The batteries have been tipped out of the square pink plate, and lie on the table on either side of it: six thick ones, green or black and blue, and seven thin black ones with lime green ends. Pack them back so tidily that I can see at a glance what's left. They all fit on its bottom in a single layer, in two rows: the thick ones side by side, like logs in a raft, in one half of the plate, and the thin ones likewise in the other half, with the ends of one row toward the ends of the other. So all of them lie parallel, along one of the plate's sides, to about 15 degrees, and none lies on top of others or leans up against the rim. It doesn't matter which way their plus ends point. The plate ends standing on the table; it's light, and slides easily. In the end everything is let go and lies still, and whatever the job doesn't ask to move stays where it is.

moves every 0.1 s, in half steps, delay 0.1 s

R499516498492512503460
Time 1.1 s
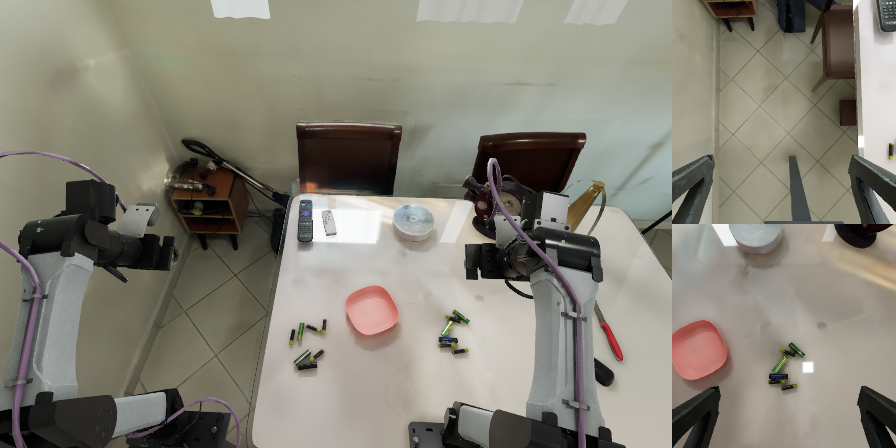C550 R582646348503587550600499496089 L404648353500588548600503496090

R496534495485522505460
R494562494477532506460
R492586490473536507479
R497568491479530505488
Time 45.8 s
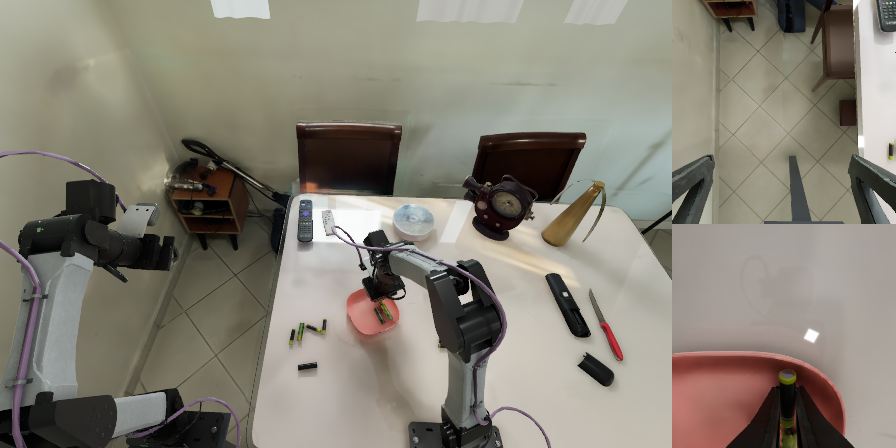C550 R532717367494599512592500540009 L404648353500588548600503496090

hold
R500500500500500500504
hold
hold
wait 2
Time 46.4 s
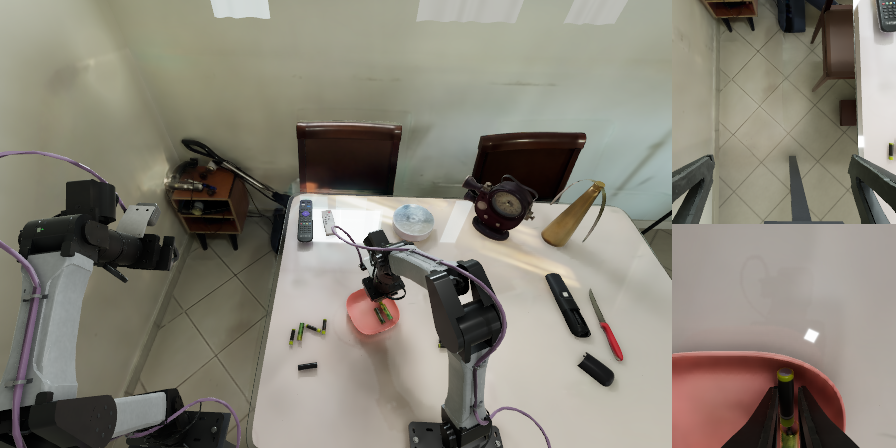C550 R532717367494599512592500540012 L404648353500588548600503496090

hold
R497480505504500501500
R495462510507500502500
R496430508508500504500
R496400508508500504500
R471392495503508503500
R449402479498518501500
R454434471496518499500
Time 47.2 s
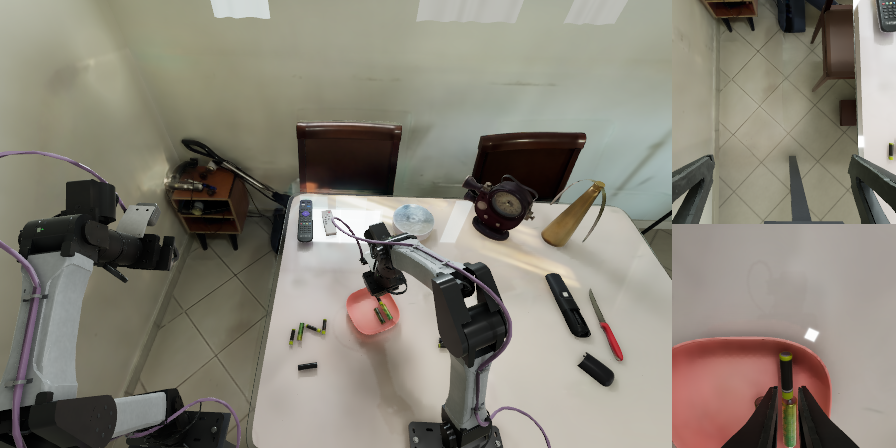C550 R532710367494599512592501539012 L404648353500588548600503496090

R443460456493518498500
R440472455495520497500
R427472459497524499500
R436472473502520499500
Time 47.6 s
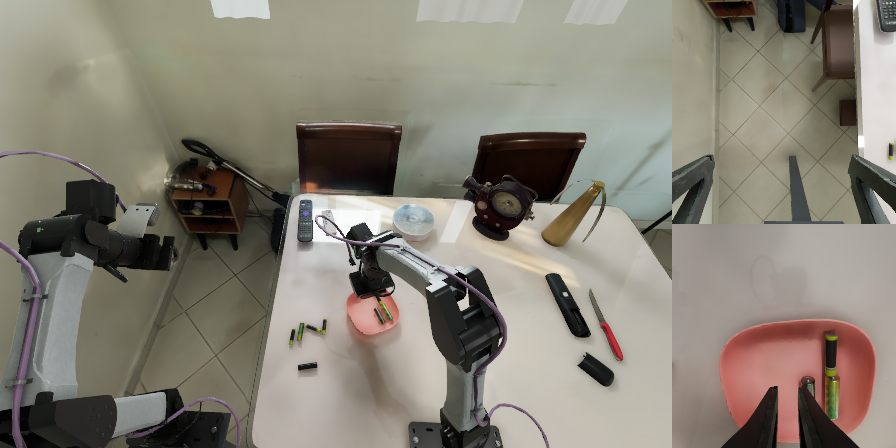C550 R521705361495599509595502532012 L404648353500588548600503496090

R437478475500522500509
R438486472497524497509
R428490467497526497505
R440490472497520497500
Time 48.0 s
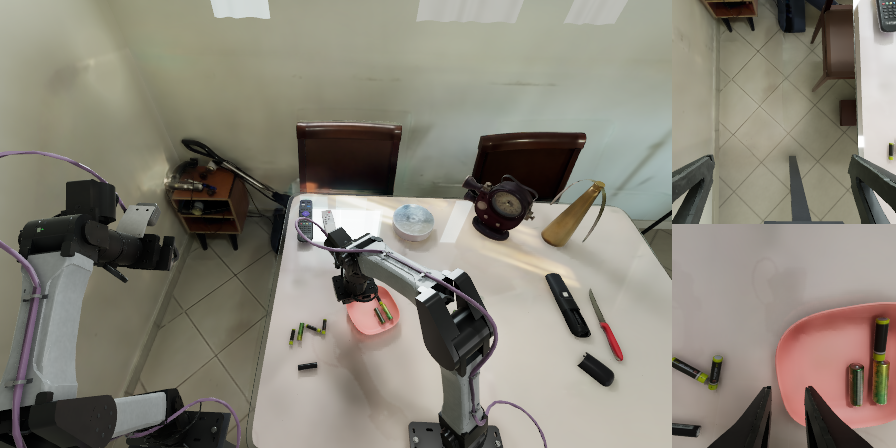C550 R510703356495600508597503524021 L404648353500588548600503496090

R440490467497520497500
R439488470497524497500
R427488466497526497500
R441490469497520497500
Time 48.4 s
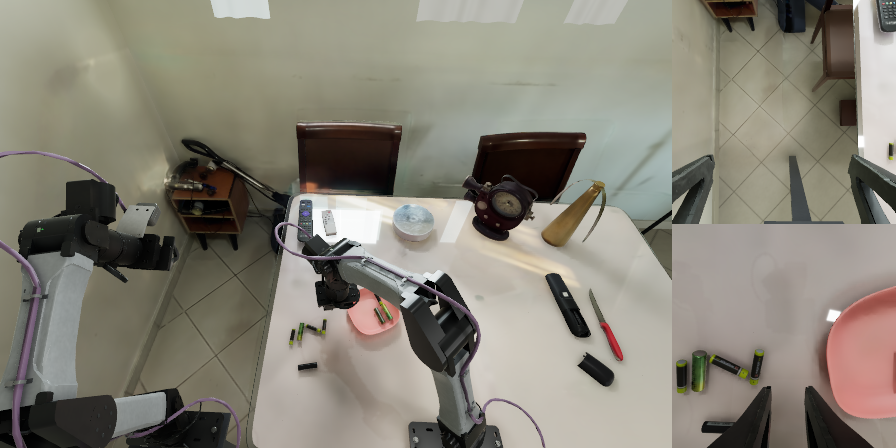C550 R501703352496600507599503517021 L404648353500588548600503496090

R442492465497520497500
R441492463497522497500
R430490462497524497500
R440490465497520497500
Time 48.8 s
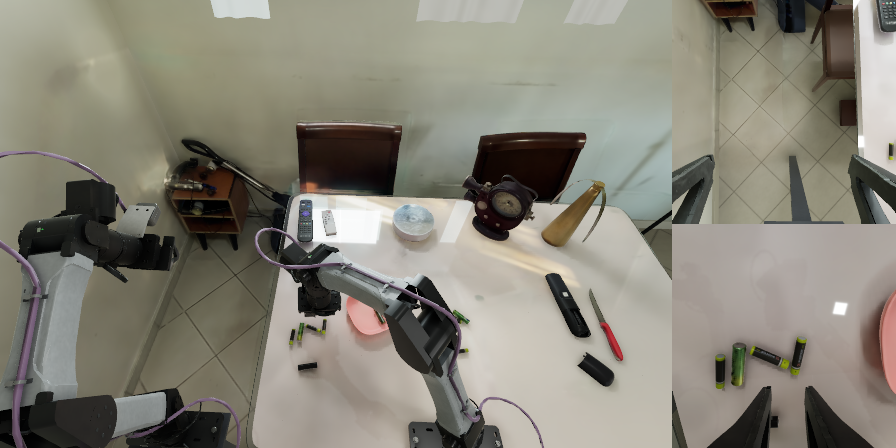C550 R489703346497600505600502508021 L404648353500588548600503496090

R448494465495520497500
R460498469492522496500
R463498472493522498500
R470498479495518497500
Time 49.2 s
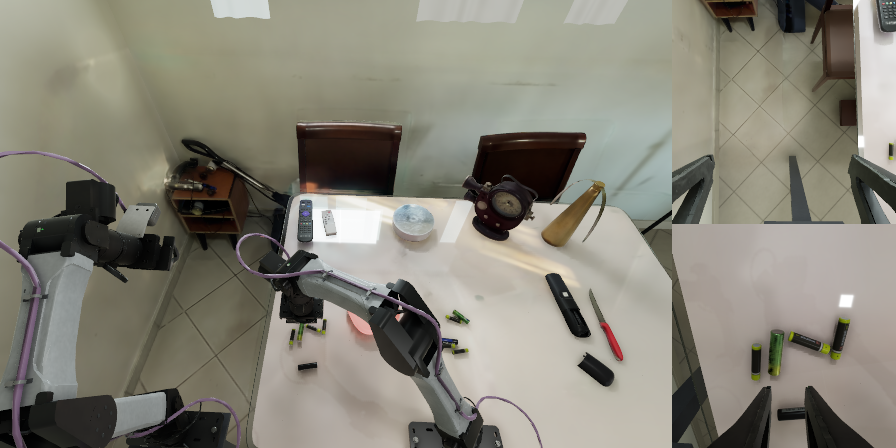C550 R481703342498600504600502501021 L404648353500588548600503496090

R483504480495512497500
R492510488497508499500
R497514492497506499500
R498516494
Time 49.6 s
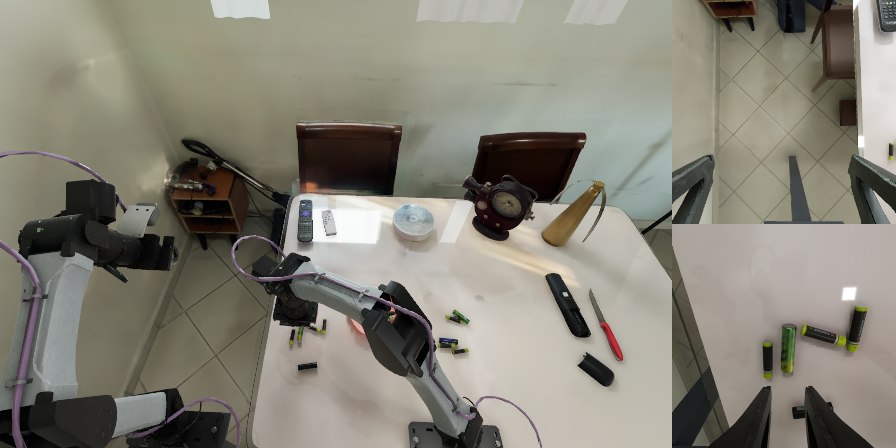C550 R478704340498600502600502494021 L404648353500588548600503496090

R499518498
R503518503499504498500
R506518504
R505514503
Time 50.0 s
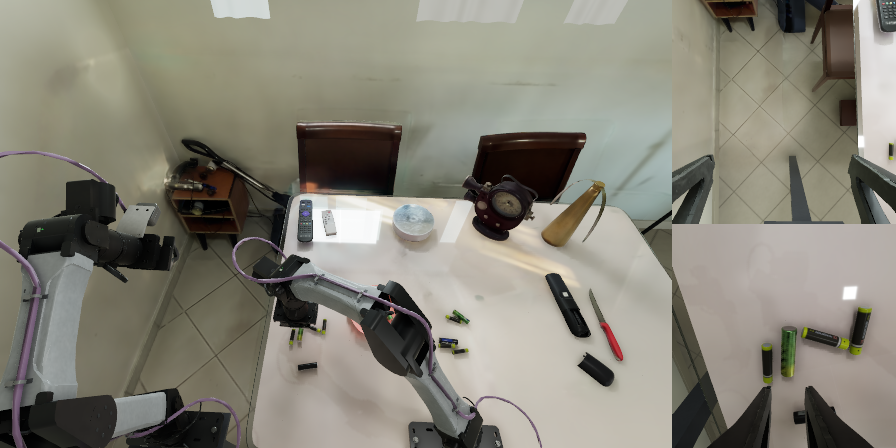C550 R478706340498600502600502493021 L404648353500588548600503496090

R503510503
R501508504
R503508503
R503506501
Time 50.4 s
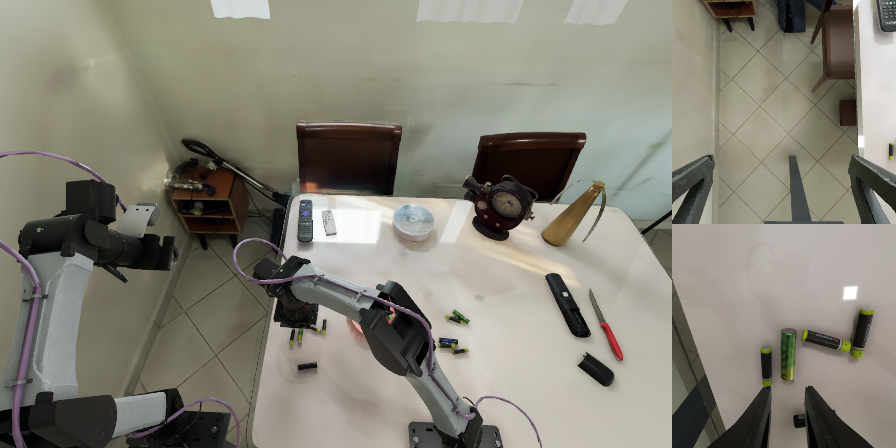C550 R478707340498600502600502493021 L404648353500588548600503496090

R503506501
R503504501
hold
hold
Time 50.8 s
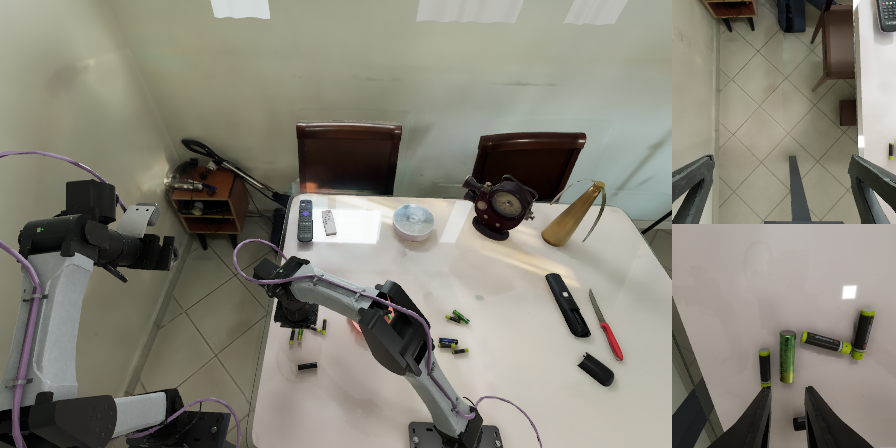C550 R478708340499600502600501492021 L404648353500588548600503496090

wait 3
R502514499500502500500
R502528499
R502538499500504500500
R501538502
R497534503
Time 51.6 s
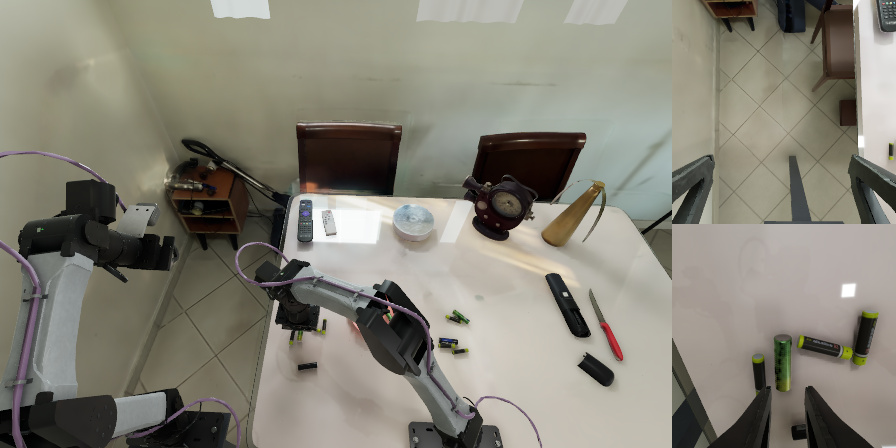C550 R479711340500600501600500491021 L404648353500588548600503496090

R495526504
R497524503
R497518503
R498518501
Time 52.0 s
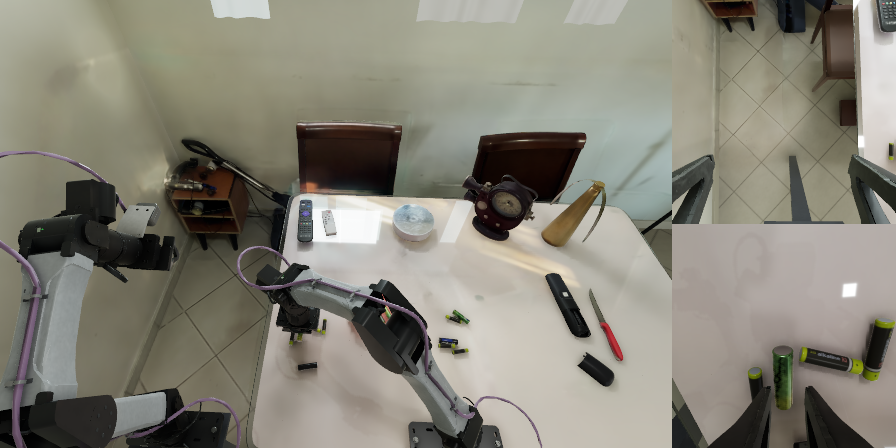C550 R478715340500600501599500490021 L404648353500588548600503496090

R498520501
R500520500
R500518500
R500512500
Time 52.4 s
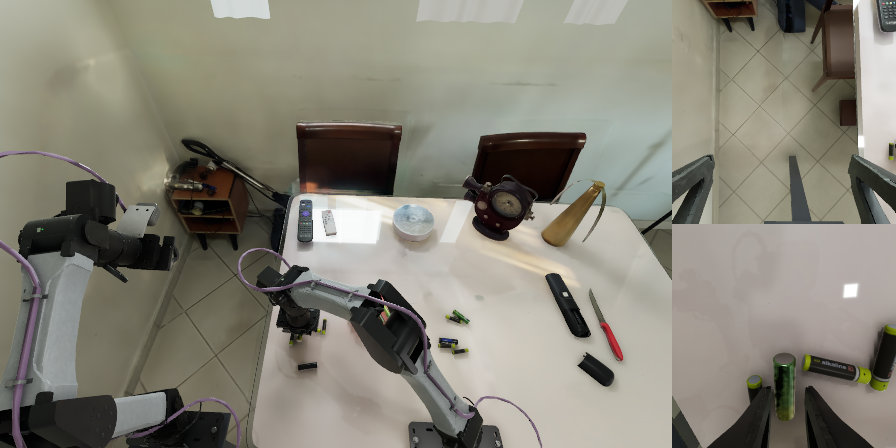C550 R478717340499600502599501490021 L404648353500588548600503496090

R500508500
R500506500
R502506499
R502506499
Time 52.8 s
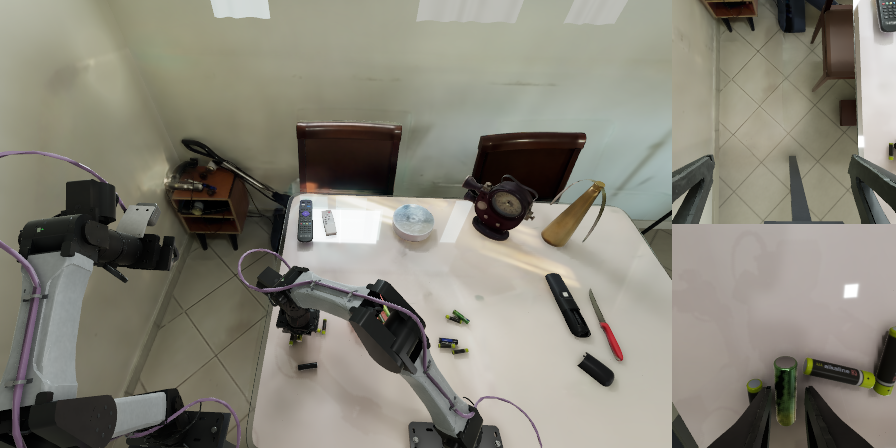C550 R478718341499600502599501490021 L404648353500588548600503496090

R502504499
hold
hold
hold
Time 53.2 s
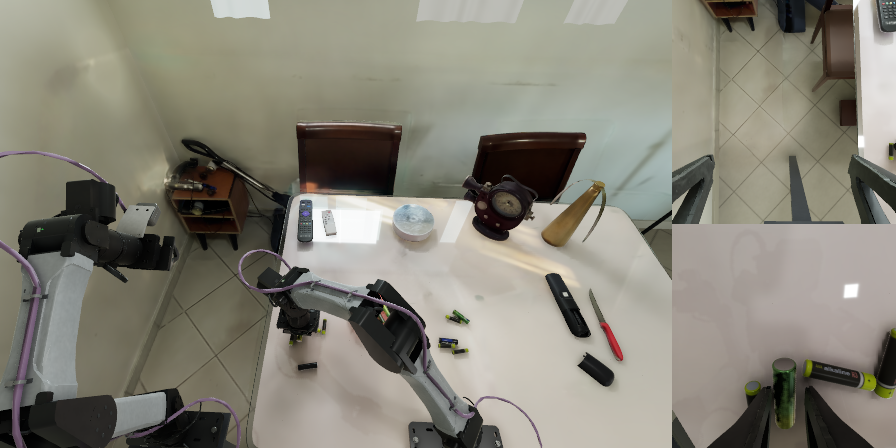C550 R478718340499600502599501490021 L404648353500588548600503496090

hold
R500500500500500500488
R500500500500500500488
R500500500500500500494
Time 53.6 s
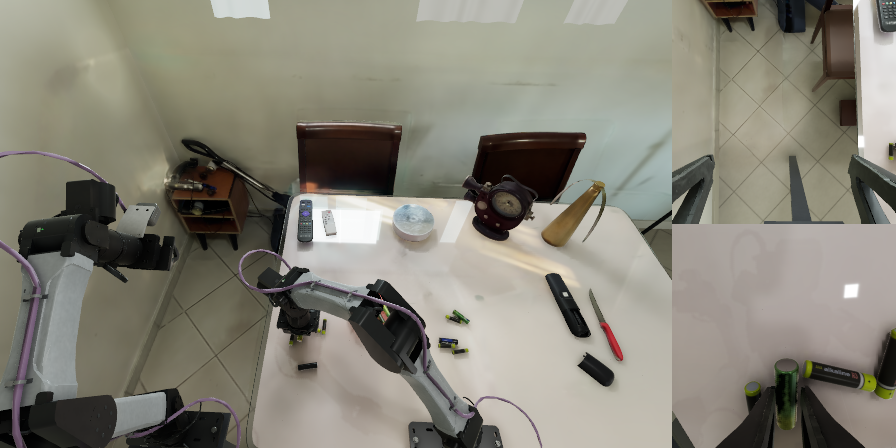C550 R478718340499600502599501490016 L404648353500588548600503496090

hold
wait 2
R496480501501500502505
R491460505504500505500
R493430504504500505500
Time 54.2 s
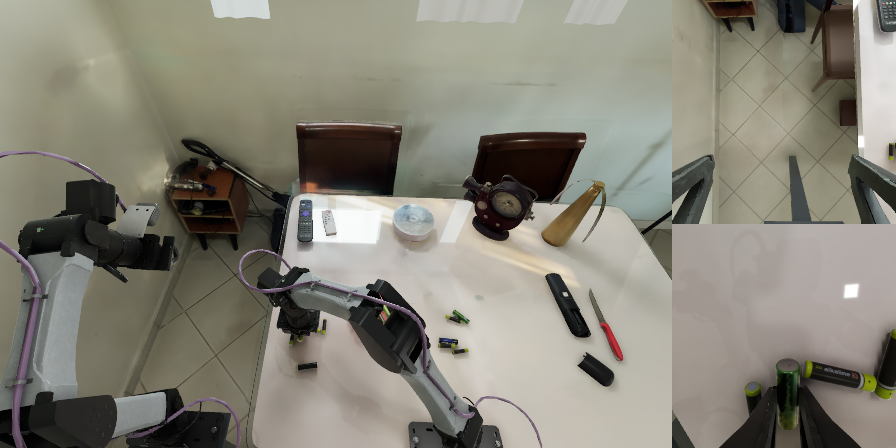C550 R478718340499600502599501490013 L404648353500588548600503496090

R495398504504500505500
R522394508503490503500
R553404507503478501500
R561422505500478500500
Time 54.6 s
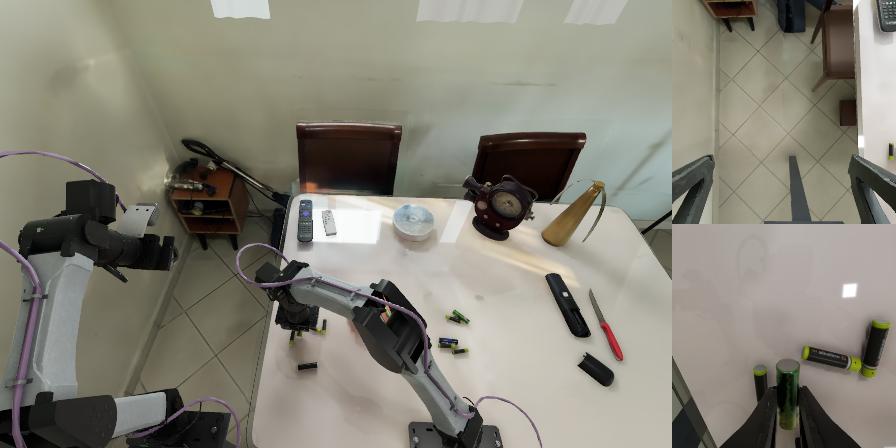C550 R479712341500600502600501491013 L404648353500588548600503496090

R572438507500476500500
R574450507503472501500
R585454507503470503500
R563452511506474506500
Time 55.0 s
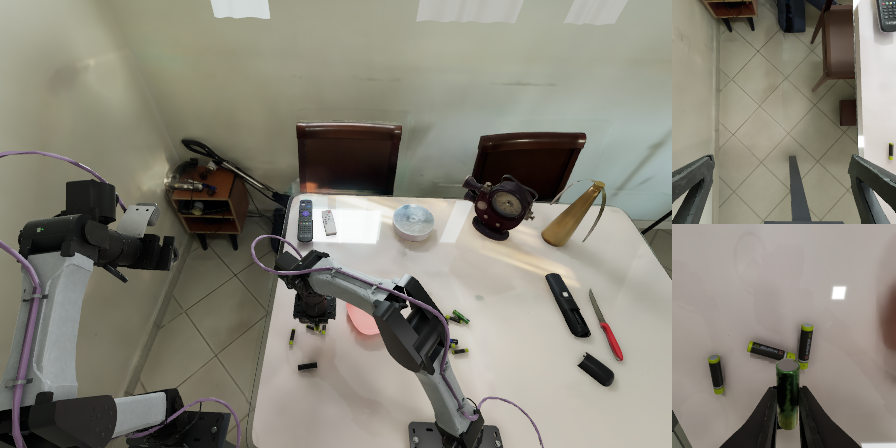C550 R492707342503600499600497500013 L404648353500588548600503496090

R555452519510472509500
R556460521510470509500
R572466520507468508500
R558466521509474508500
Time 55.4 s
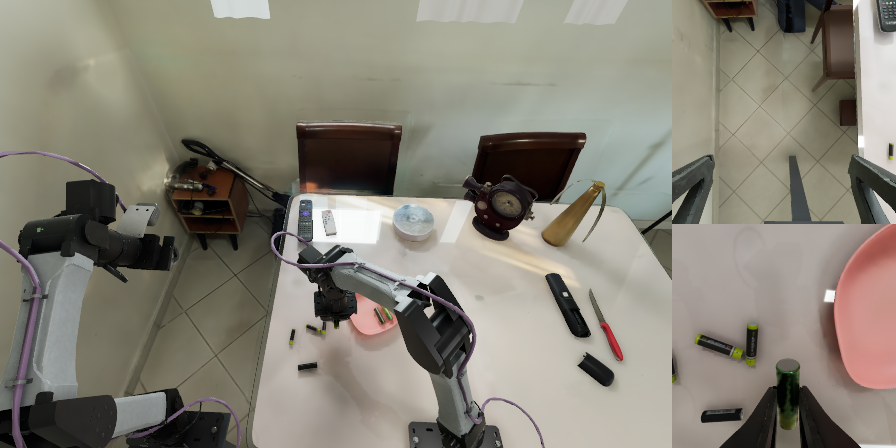C550 R502705344502600498600498508013 L404648353500588548600503496090

R556466521510472509500
R556468521511468509500
R566470520510468509500
R556468521509472508500
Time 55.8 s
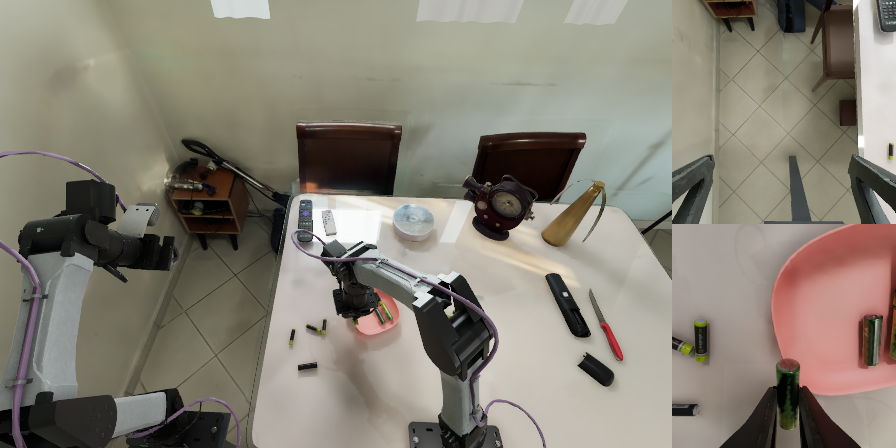C550 R515705346502600498598499520013 L404648353500588548600503496090

R545472521511470507500
R533476516511468507500
R531478511511468507500
R525476513511474507500
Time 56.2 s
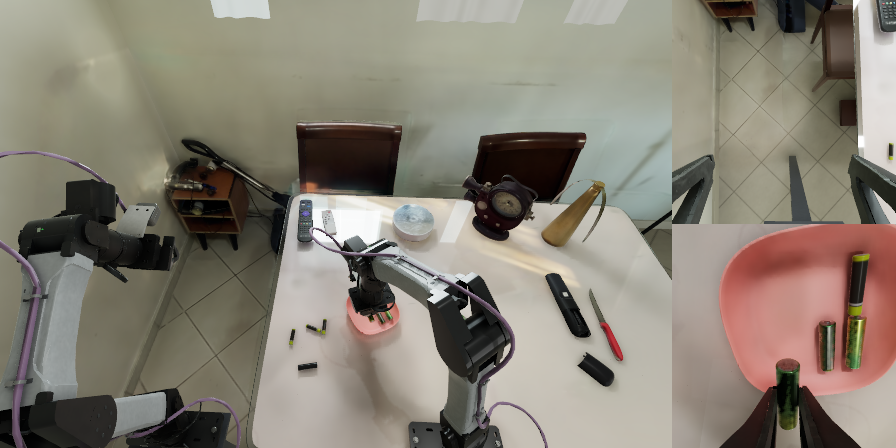C550 R525705348501600497595500530013 L404648353500588548600503496090

R513480514511480507500
R500486513511486507500
R494492508510490505500
R494494506508494506500
